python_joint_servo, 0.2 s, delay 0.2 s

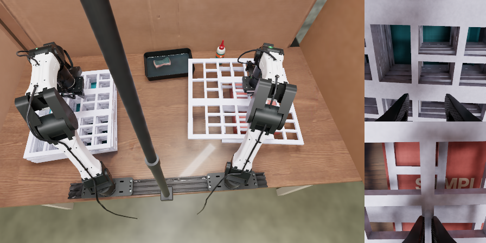R joints -19 109 91 -70 -1 -15, 355 -370 126, 7 -4 -100, -7 -100 3, 9. L joints 18 110 100 -76 -2 13, 359 373 163, 7 4 -100, 9 -100 -4, 35. Camera -162 -45 873, 47 -2 -88, -5 -100 -1
right.servo_j([-0.333, 1.906, 1.591, -1.221, -0.024, -0.263])
right.gripper.move(0.009)
left.servo_j([0.314, 1.913, 1.740, -1.328, -0.038, 0.226])
left.gripper.move(0.035)

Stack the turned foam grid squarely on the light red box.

right.servo_j([-0.514, 2.038, 1.695, -1.224, -0.061, -0.449])
right.gripper.move(0.000)
left.servo_j([0.496, 2.016, 1.786, -1.297, 0.005, 0.419])
left.gripper.move(0.034)
